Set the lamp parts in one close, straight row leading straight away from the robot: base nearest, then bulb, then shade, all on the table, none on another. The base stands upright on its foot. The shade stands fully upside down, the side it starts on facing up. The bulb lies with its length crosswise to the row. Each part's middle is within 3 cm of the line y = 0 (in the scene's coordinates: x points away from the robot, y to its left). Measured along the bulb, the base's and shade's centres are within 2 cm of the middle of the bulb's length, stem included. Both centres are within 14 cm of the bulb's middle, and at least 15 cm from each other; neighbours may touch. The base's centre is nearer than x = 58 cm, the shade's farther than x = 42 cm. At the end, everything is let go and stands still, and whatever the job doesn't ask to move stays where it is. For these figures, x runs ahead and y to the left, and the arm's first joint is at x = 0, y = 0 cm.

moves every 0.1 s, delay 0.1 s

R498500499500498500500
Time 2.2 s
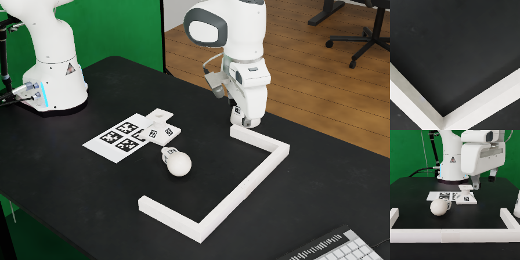C533 R527651501499600502474497597080e444529542

R496500498500495500500
R491501496500489500500
R488501495500485500500
R486501494500483499500
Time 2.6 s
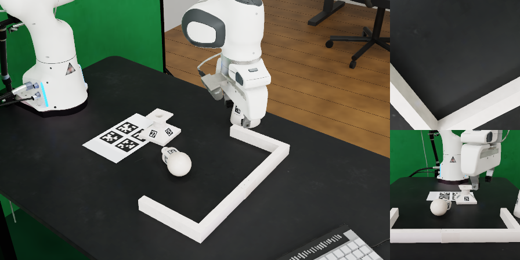C533 R525651500498600502463497593080e443529541

R485501494500482499500
R484502494500481499500
R484502494500481499500
R485502494500480499500
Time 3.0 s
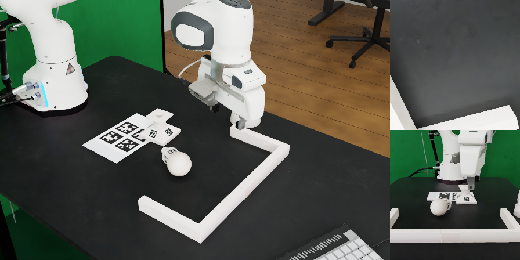C533 R519652497498600502440497580080e440527540

R485503494500480500500
R486504494500481500500
R486505494500481499500
R486505494500481499500
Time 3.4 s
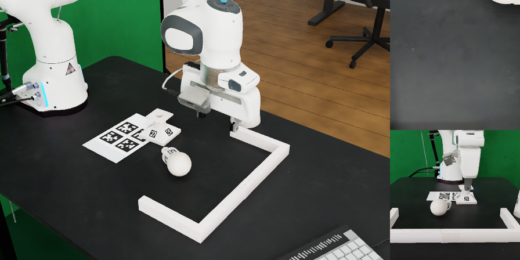C533 R513654495498600502419497559080e438527539

R485505494500481499500
R486505494500481499500
R485505494500481499500
R485506494500481500500
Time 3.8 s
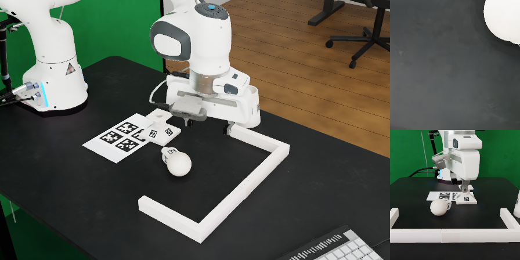C533 R507656492499600501406498534080e435526537

R486506495500480500500
R487506495500480499500
R487508494500481499500
R486509494500481499500
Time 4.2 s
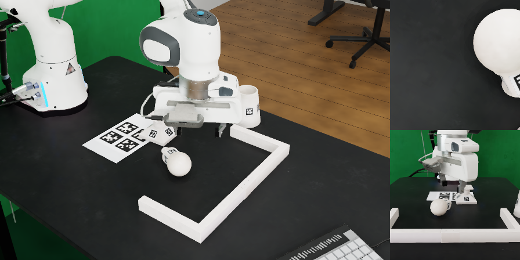C533 R501658490499600501400499505080e433527535

R488509495500481499500
R489508495500482499500
R490507495500485499500
R492506496500488500500
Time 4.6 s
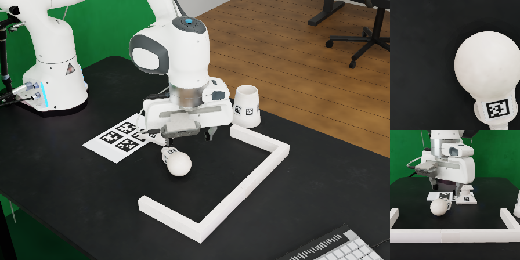C533 R496662487499600501402499478080e431527532

R494505498500490500500
R495504499500491500500
R495504498500492499500
R494504497500493499500
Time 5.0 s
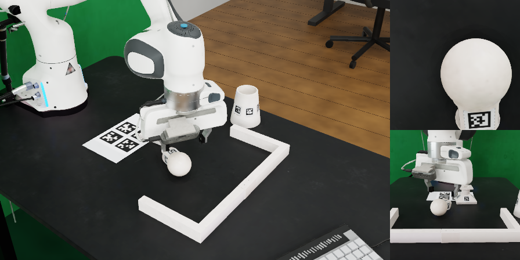C533 R493664486499600501407499464080e430528530

R496504498500493499500
R497503499500494500500
R498501500500497500500
hold
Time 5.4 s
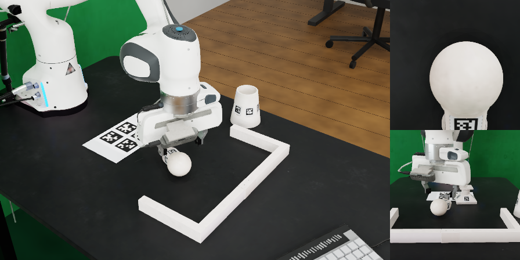C533 R492665486499600501410500456080e429529529

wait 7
R499505499
R497509499
R497518499
R498523499
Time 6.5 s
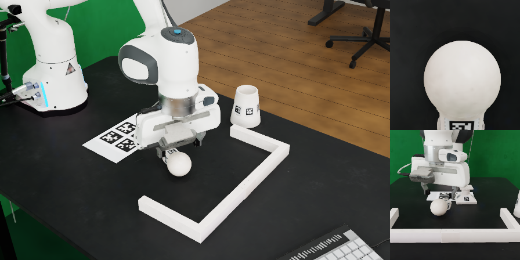C533 R491667486500600501410500456080e430530528

R500525499
R501522498
R501515498
R501509499
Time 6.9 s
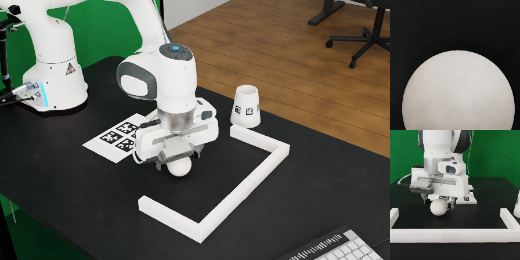C533 R490676486500600501410500456080e433534523

R501503499499500500460
R501501499499500500460
R501501499500500500460
R500501500500500500460
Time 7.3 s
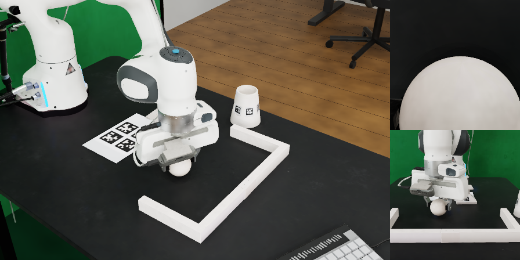C533 R490677485500600500410500456058e434535522

R500501500500500500460
R500501500500500500460
R500495500
R500488500
R500480500
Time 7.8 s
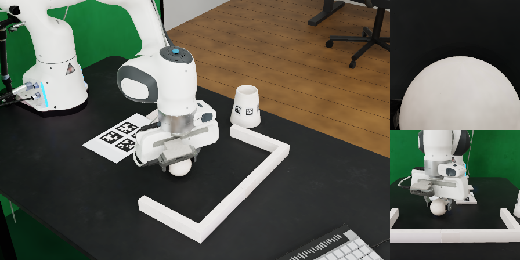C533 R490676485500600500410500456058e434535523

R499477500
R499486501
R499496501
hold
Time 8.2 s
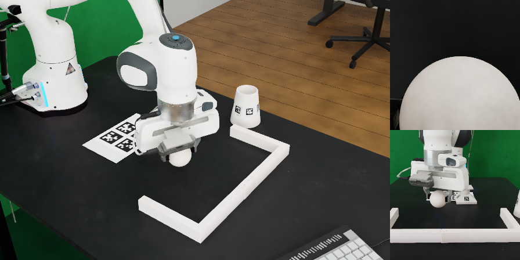C533 R490670485500600500410500456058e431531526

hold
hold
hold
R501499500500503500490
R501499502500505500490
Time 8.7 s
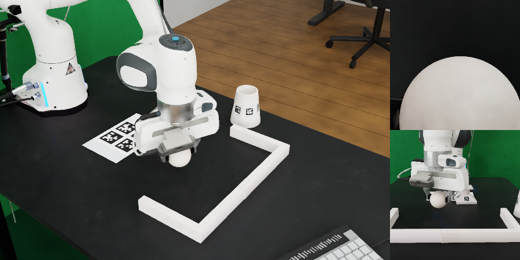C533 R490670485500600500410500456058e431531526

R501499504500511501490
R500499506500516501490
R500498507500518500490
R500498508500519500490
